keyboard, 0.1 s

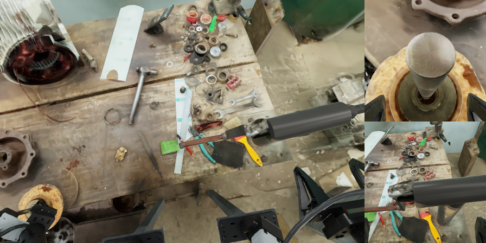R 246 341 -7, -13 55 82, 99 3 14, 98. L -474 674 -145, -61 69 39, 54 0 84, 75. Camera 757, 0 97 23, 100 0 0

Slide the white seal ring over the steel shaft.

L> d18 r8 w4 e1 l1
